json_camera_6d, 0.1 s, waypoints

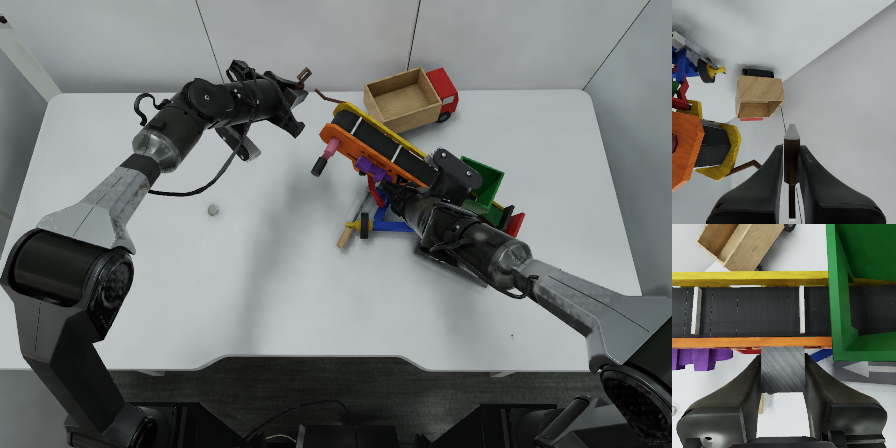R 126 -37 784, -5 -22 97, 84 52 16, 30. L -66 -214 780, 54 -32 78, -67 -72 17, 13. Camera 847, -2 -40 -92
{"right": {"position": [0.126, -0.037, 0.784], "rotation": [0.544, -0.824, -0.161, 0.838, 0.523, 0.157], "gripper": 0.030}, "left": {"position": [-0.066, -0.214, 0.780], "rotation": [-0.512, 0.611, 0.604, -0.669, -0.724, 0.166], "gripper": 0.013}}

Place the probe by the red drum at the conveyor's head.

{"right": {"position": [0.125, -0.037, 0.783], "rotation": [0.540, -0.828, -0.152, 0.840, 0.518, 0.163], "gripper": 0.000}, "left": {"position": [-0.058, -0.206, 0.791], "rotation": [-0.509, 0.623, 0.594, -0.667, -0.722, 0.185], "gripper": 0.000}}
